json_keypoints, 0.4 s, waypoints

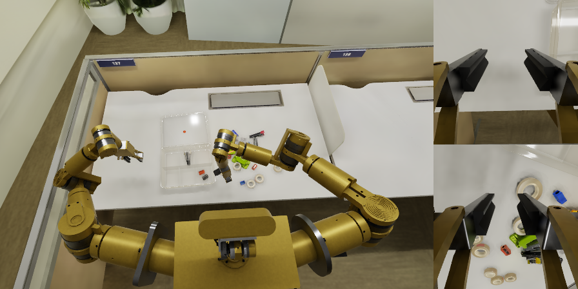R 351 -24 76, 12 -10 -99, 94 33 9, 31. L 432 443 152, 13 -1 -99, -1 -100 1, 50. Camera -86 43 1266, 46 -2 -89, -5 -100 -1
{"right": {"points": [336.1, -11.7, 194.3, 327.0, -32.0, 73.6, 375.1, -15.1, 78.0]}, "left": {"points": [416.2, 444.6, 271.0, 431.8, 408.1, 152.4, 432.5, 478.5, 151.8]}}

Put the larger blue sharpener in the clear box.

{"right": {"points": [322.4, -70.8, 181.6, 301.7, -114.0, 68.4, 354.4, -106.9, 68.6]}, "left": {"points": [416.5, 444.8, 271.0, 432.0, 407.7, 152.4, 432.7, 479.2, 151.7]}}
